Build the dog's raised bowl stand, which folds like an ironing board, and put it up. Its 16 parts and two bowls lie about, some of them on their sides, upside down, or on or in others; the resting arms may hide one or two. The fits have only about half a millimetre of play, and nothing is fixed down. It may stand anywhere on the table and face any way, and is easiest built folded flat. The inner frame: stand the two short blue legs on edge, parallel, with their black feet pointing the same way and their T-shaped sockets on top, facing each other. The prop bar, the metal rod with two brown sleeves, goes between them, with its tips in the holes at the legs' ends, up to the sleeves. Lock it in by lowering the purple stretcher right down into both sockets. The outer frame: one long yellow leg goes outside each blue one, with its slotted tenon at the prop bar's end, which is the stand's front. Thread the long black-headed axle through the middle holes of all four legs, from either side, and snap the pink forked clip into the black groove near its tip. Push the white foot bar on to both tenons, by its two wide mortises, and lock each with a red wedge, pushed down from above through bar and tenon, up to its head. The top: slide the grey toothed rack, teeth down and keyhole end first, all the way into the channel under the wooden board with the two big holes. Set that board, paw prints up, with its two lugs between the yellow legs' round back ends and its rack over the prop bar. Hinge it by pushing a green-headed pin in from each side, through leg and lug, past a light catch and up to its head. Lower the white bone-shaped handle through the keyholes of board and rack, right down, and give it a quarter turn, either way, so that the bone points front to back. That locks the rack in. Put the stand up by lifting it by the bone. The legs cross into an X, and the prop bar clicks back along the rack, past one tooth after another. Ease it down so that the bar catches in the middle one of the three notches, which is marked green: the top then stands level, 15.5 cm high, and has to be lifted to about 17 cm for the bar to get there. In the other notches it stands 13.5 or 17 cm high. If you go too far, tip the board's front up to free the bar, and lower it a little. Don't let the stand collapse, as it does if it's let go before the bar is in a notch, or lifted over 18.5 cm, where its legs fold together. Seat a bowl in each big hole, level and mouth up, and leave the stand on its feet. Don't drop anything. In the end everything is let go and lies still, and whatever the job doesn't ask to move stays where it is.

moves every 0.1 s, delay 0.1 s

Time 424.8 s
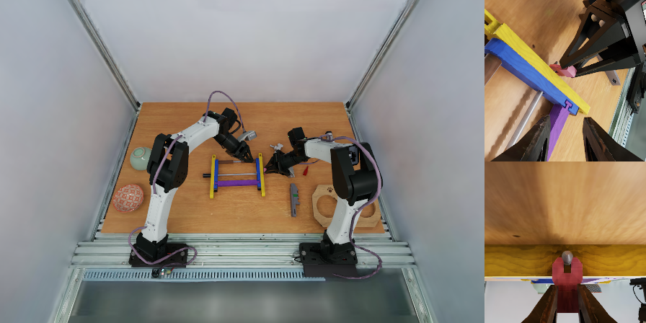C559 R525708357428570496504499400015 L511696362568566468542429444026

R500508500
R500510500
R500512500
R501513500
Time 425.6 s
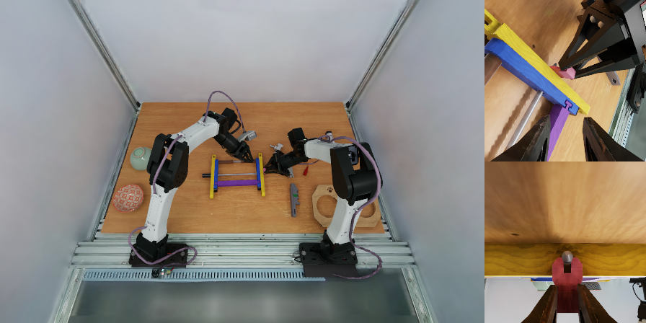C559 R525708357427568497504499400015 L511696362568566468542429444026

R502510500
R502510500
R502510500
R502510500
R502510500
R502510500
R504507500
R505505501
R505505501
R506505501
R507505501
R507505501
R507505500
R507505500
R507505500
R507505500
R507505500
R507505500
R507505500
R506504501
R505504501499501497490
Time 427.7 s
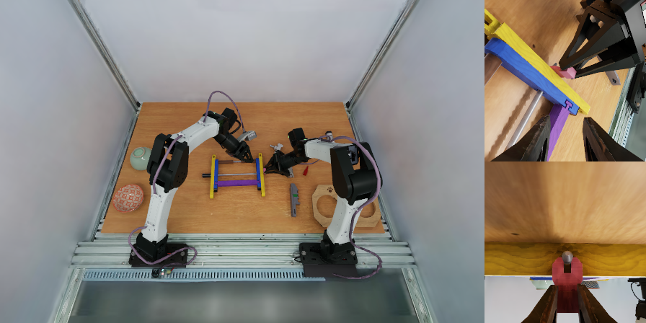C559 R525708357426567496505500400015 L511696362568566468542429444026

R505504501499501497490
R505504501499501497490
R505504501500501497490
R503502500499501497490
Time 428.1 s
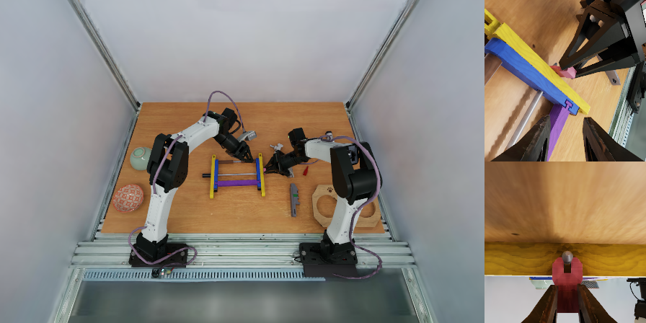C559 R525708357426567496506500400015 L511696362568566468542429444026

R502500500499501497490
R501498499499501497490
R501496499499501497490
R501496499499501497490
R500496499500501497490
